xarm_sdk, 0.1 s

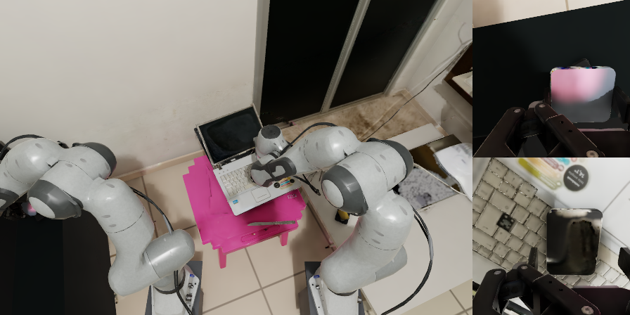R 437 -45 240, 5 3 -100, -87 49 -3, 87. L 234 887 330, 0 0 -100, -98 -19 0, 65. Camera -190 40 1388, 53 3 -85, 1 -100 -2
right.set_servo_cartesian([437.1, -44.6, 239.8, -178.4, 2.6, -119.0])
right.set_gripper_position(842)
left.set_servo_cartesian([234.0, 887.0, 329.5, -179.9, 0.0, -79.2])
left.set_gripper_position(629)

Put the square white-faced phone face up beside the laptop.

right.set_servo_cartesian([440.3, -43.9, 216.4, -178.4, 2.7, -119.1])
right.set_gripper_position(837)
left.set_servo_cartesian([233.8, 887.0, 329.5, -179.9, 0.0, -79.2])
left.set_gripper_position(233)
